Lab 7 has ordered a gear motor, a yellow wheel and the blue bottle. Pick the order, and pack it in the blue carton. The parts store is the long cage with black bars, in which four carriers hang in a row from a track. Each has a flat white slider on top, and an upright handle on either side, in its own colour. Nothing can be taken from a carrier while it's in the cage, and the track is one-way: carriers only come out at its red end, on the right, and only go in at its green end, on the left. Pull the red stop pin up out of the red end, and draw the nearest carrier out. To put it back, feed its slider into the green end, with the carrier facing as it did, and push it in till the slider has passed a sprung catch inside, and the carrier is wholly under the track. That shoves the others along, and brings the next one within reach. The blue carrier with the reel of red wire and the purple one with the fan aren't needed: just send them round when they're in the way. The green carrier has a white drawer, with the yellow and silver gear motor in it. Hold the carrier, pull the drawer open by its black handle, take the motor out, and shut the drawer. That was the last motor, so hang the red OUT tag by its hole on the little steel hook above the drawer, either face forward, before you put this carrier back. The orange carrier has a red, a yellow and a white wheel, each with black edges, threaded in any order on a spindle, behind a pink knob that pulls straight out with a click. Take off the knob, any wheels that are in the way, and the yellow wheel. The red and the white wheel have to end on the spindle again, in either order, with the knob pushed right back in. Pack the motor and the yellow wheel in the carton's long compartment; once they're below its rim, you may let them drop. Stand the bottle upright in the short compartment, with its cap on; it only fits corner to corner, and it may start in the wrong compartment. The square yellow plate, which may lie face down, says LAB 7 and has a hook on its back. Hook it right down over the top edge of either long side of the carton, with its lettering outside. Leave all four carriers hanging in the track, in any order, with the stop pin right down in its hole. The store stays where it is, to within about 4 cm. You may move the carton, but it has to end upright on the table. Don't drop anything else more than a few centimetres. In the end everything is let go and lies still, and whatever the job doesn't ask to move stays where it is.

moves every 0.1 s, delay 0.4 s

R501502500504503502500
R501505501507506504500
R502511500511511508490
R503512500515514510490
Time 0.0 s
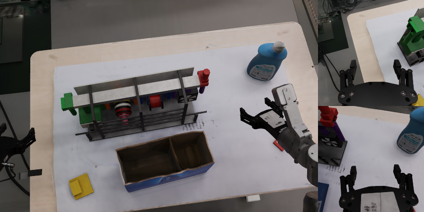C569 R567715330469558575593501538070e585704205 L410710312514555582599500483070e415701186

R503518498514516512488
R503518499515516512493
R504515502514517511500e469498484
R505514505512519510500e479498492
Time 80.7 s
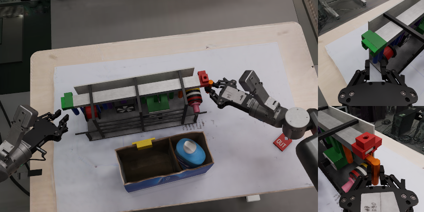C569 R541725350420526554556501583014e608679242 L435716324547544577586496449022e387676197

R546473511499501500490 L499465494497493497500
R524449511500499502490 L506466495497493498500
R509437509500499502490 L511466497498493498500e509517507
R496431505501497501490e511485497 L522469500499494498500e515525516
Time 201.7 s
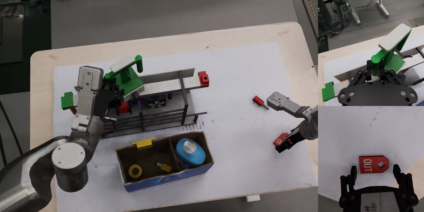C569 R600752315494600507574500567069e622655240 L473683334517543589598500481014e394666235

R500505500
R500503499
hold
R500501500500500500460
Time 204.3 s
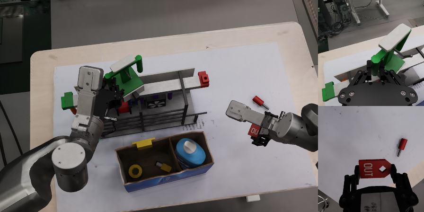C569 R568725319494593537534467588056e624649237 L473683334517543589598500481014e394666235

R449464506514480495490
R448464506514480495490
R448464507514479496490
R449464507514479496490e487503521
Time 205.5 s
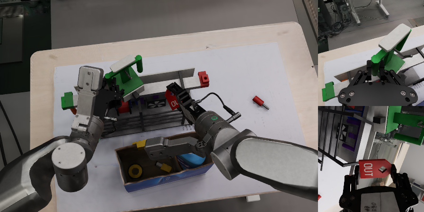C569 R506682325457562566456422545056e610647259 L473683334517543589598500481014e394666235

R488507511502498499490e490510507
R497510505
R499502502
hold
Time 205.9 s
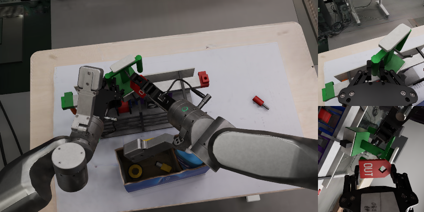C569 R489673328446552566445419520056e603646266 L473683334517543589598500481014e394666235

R499498501
R499498501
hold
R500498502
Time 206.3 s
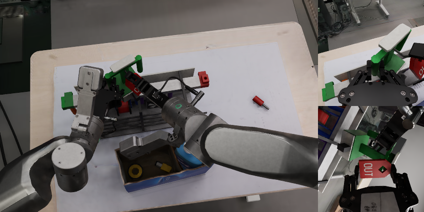C569 R489676329446554565445419521056e601648268 L473683334517543589598500481014e394666235

R500498502
R500499501
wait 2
R500501503
R501503506500502500490
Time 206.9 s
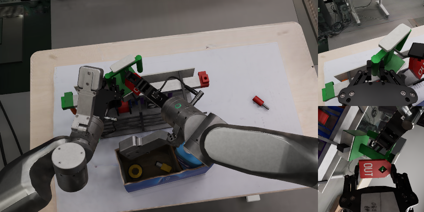C569 R488676330446554565445419521056e601648268 L473683334517543589598500481014e394666235

R500506506
R498508503
R498508503
R498508503
R497508503
R497508503
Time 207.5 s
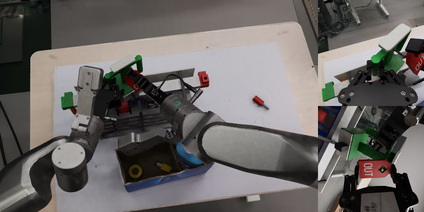C569 R488677332447553566445419521056e600648268 L473683334517543589598500481014e394666235

R499506502
R500503501
hold
hold
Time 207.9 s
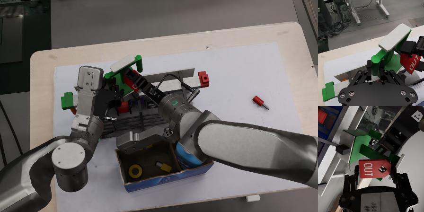C569 R487679333447553566446419522056e599649269 L473683334517543589598500481014e394666235

R500502499
R500502499
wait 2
R500501500500500500514
R500501500500500500514
R500501500500500500512
hold
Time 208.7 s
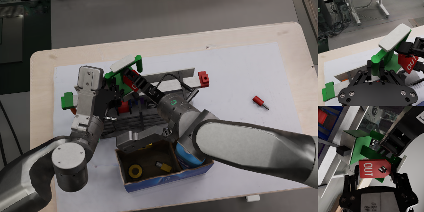C569 R487680333447553566445419522056e599649269 L473683334517543589598500481014e394666235

hold
hold
hold
R503498495
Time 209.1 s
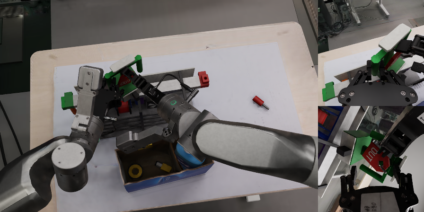C569 R487680333447553566445419522069e599649269 L473683334517543589598500481014e394666235

R506497492
R507497492
R504497496
R503497496
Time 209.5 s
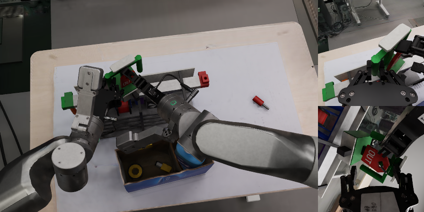C569 R487680333447553566445419522069e599649269 L473683334517543589598500481014e394666235

R504496495
R505496495
R505496495
R504496496
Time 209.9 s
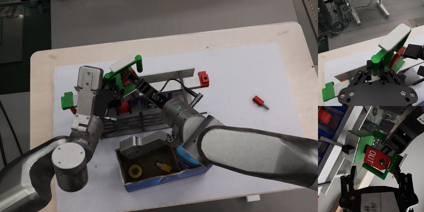C569 R489679330447553566445419522069e601649267 L473683334517543589598500481014e394666235

R502497498
R501497500
R501498500
R501498500
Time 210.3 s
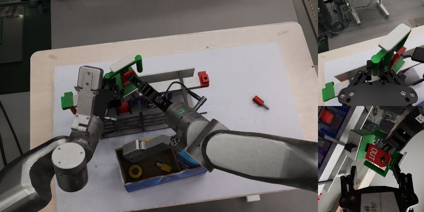C569 R491679328447554566445419522069e603649266 L473683334517543589598500481014e394666235

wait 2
R507499496499501501500 L490500505
R514500491498503501500 L480500511500501499490
R530516498493510502489 L460501522501500498490
R542532505489515503489 L448501528502500497490
R549540509487517503480 L440503528502500497490
R549540509487517504486 L440504526501501498490
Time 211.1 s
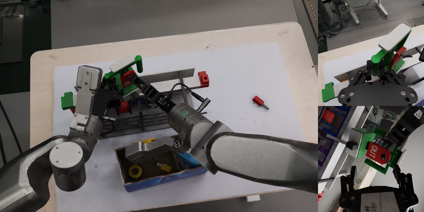C569 R494678327448554567446419524069e606649264 L470683336520543588598498479014e392664233

R548538510487518504482 L440506522502501499490e489495479
R548539510487518503488 L439506520503502500490e491498481
R548538511487518503493 L439512512502504501490
R549538510486519504500e505512487 L437515507503505502490
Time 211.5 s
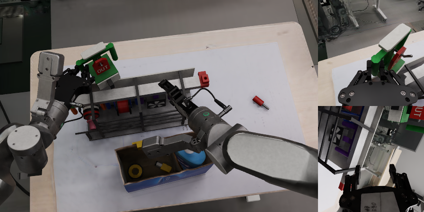C569 R512692330461563567459423549047e611651257 L450684345525540588597494475014e385660224

R549537511486520504500e503513490 L441521495502507503490
R548538510485520504500 L445528484500509504490
R546536510485520504500 L455531471498510504490
R545533510486521504500 L462533463497510503490
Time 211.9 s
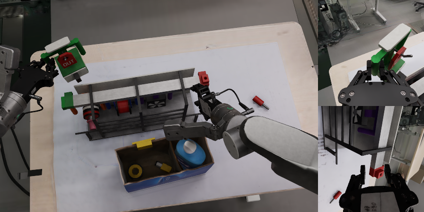C569 R531707335474575562478434571036e615654252 L428686350533535588594497466014e381657216

R541531510486521504500 L474538460496510503490
R539530509485520504500 L479542460495509503490
R537527510485520505500 L489549472496506501490
R536524510486520505500 L494556485497502501490
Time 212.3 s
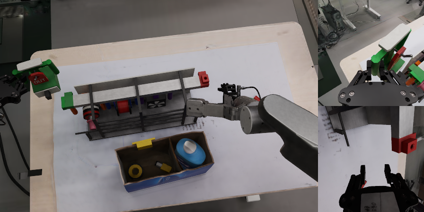C569 R550722339487586550505451587036e614658251 L412697339546537581587501450014e379654209

R533521511486520504500 L512549494e508525507
R532521510486521504500 L523537499e509524507
R531521510486521504500 L523517503
R533523509485520504500 L519507502
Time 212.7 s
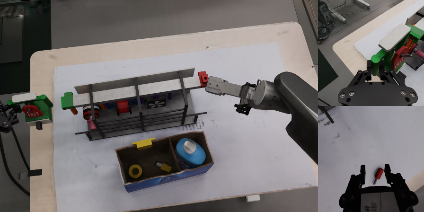C569 R566734342493594532534472590036e610660255 L406716327552542575582501443014e378655205

R526518508489516503500 L511501501
R519512507492512502500 L506501500
R508506503495506501500
R503502502
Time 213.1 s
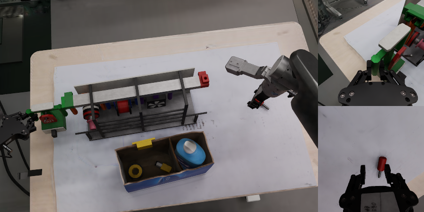C569 R579743346494599512560494580036e602661262 L414725328551543574582501443014e380661207

hold
hold
hold
hold
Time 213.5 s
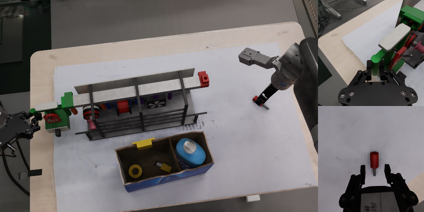C569 R583745348493600506569500573036e595661268 L416725328552543574582500442014e381661208

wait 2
L502501501
L504501503501500499490
L504500502
hold
L506499500
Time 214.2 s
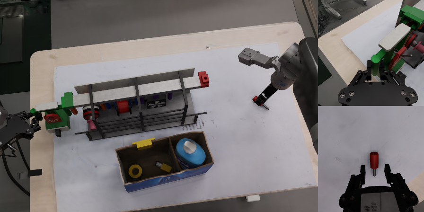C569 R583746348494600506568500573036e595661268 L416725328552543574582500443014e381662208

L512499501
L517499501
L519499501
L524499501
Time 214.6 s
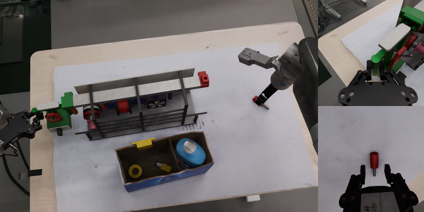C569 R583746348494600506568500573036e595661268 L417726329552542575582500443014e381662208

L529499502
L535499503
L535498502
L523498501
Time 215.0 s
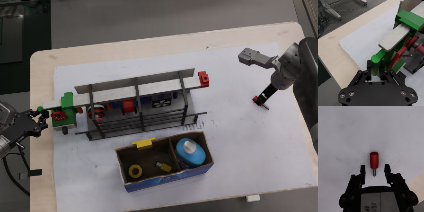C569 R583746348494600506568500573036e595661268 L421726330551542575583501444014e382663209

L518499500
L517499501
L518499500
L516499500
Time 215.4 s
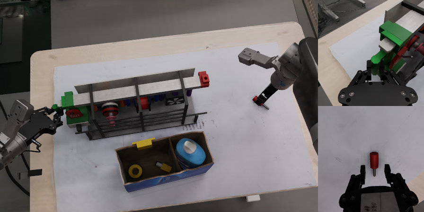C569 R583746348494600506568500573036e595661268 L432726332551542575582500443014e383665211

L512499499
L511499499
L512499499
L513499499
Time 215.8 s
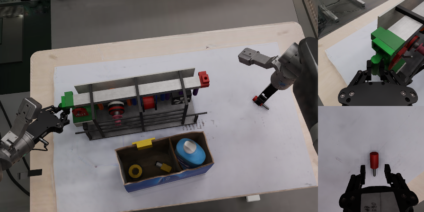C569 R583746348494600506568500573036e595661268 L436726333551542575583500444014e384666212

L513499499
L512499499
L509499499
L506499499
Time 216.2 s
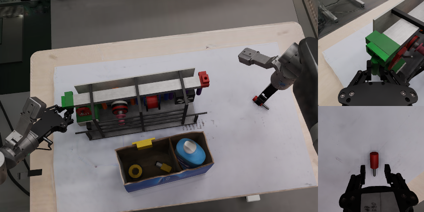C569 R583746348494600506568500573036e595661268 L439726333551542575582500443014e384667213

L505499498500502500514
L505499498500502500511
L504499499500501500509e502505498
L503500499e502505498
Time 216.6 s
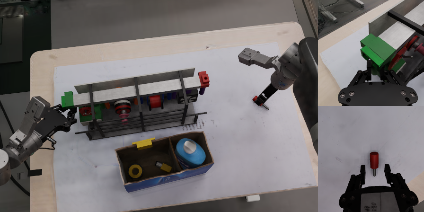C569 R583746348494600506568500573036e595661268 L440726333551542575582500443014e384668213

L503500499
L502501498
L501501498
hold
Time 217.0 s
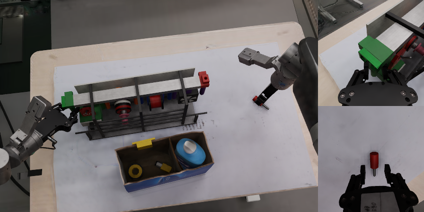C569 R583746348494600506568500573036e595661268 L441725333552542574582500443024e385668213

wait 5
R501508499 L495495493
R501516499 L491492488
R500515498 L491494490
R499509499 L493496491
R500506500 L494496491
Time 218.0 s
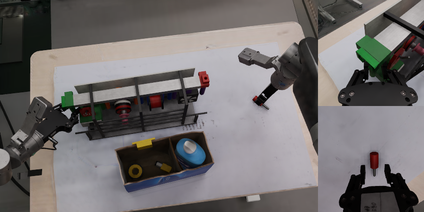C569 R584746349494600506568500573036e595662268 L441725332553542574581500442024e384668212

R500506500 L493496492
R499506500 L495496494
R499505500 L496497495
R499506500 L498498497
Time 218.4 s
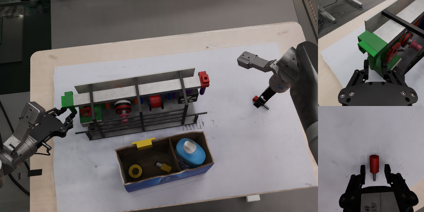C569 R584751348494600506568500573036e593663268 L438722328552542574582500442024e382665208

R500507500
R499508499
R499505499
R499502500
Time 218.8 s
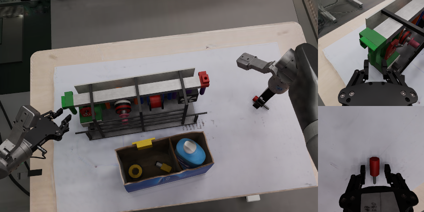C569 R584753348494600506568500573036e592664269 L436721326552542574582501442024e381663206

hold
R499500500501500501464
R500500500501500500464
R501500500500500500477e501496501
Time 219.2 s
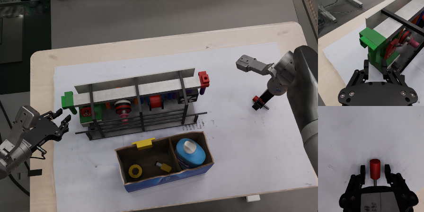C569 R584755348494600505568500573036e591665269 L436721326552542574582500442024e381663206

R500500500500500500483
R502500499500500499483
R501500499500500500483
hold
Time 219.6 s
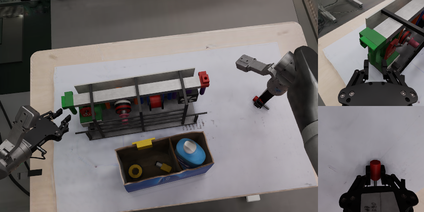C569 R583755348493600506568500573018e591665268 L436721326552542574582500442024e381663206

hold
hold
hold
hold
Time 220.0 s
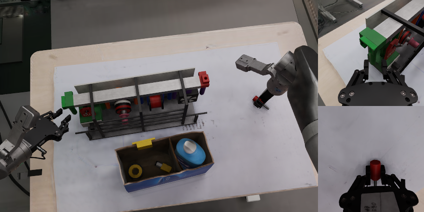C569 R584755348494600506568500573018e593664268 L436721326552542574582500442024e381663206

hold
R499489500
R499476500501500501490
R489465502508499509490
R480461502515498516490
R479465498517498518490
R478469497516499518490
R477471496516499518490
R477471497516498518490
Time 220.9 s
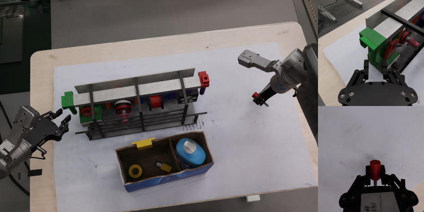C569 R579743348481597516567501574018e602662261 L436721326552542574582500442024e381663206

R478472496516498518490
R479472496515499518490
R479473496515499518490
R478473496516499518490
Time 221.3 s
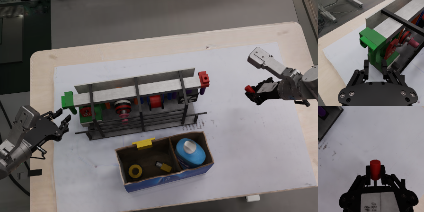C569 R568729347454581536565502576018e614664247 L436721326552542574582500442024e381663206

R478473496515499518490
R478473496515498518490
R478472497516499518490e496518487
R477473497515499518490e492523489
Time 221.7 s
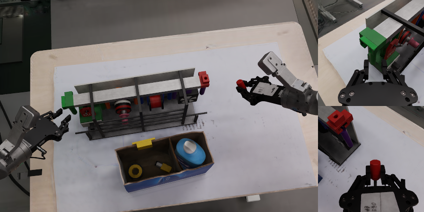C569 R558716346434554551562502578018e619666237 L436721326552542574582500442024e381663206

R475473497515499519490
R475472498515499519490
R473482504512499515490
R471490511509499511490
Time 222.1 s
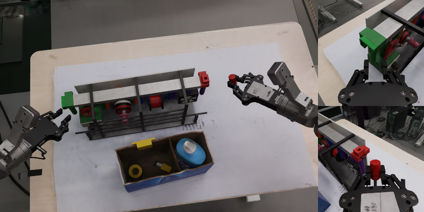C569 R549704345422522558560501580018e618671232 L436721326552542574582500442024e381663206

R476497513505499506490
R482502512
R492501508
R497499503
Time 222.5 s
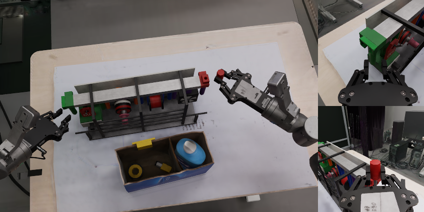C569 R538696346419493558558500581018e612680232 L436721326552542574582500442024e381663206

hold
hold
hold
R500501501
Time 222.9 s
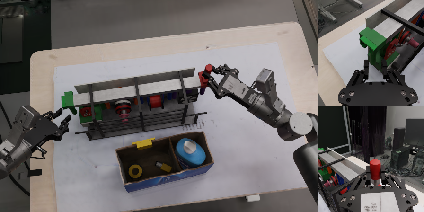C569 R533697348419491557558500582018e607684236 L436721326552542574582500442024e381663206

R501501500
R500504500
R500506500
R500507500
R499507499
R499508499
R500508500
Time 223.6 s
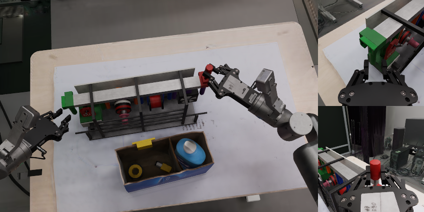C569 R533698349419491558558500582018e607685236 L436721326552542574582500442024e381663206

R500505500
hold
hold
hold
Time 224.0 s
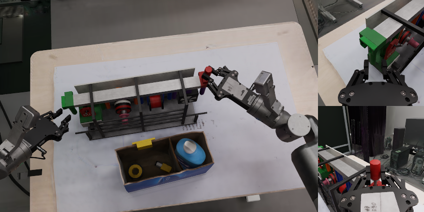C569 R533700348419491557558500582018e606685236 L436721326552542574582500442024e381663206

R500503500
R500506500
R500506500
R500506500
R500507500
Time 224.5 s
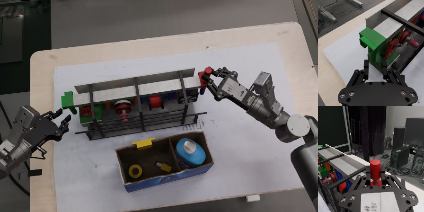C569 R533701348419491558558500582018e605686236 L436721326552542574582500442024e381663206

R500509500
R500506500
R500502500
hold
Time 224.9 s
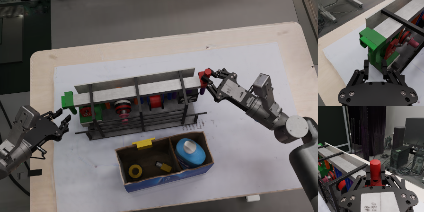C569 R533704348419491558558500582018e605687236 L436721326552542574582500442024e381663206

hold
hold
hold
hold
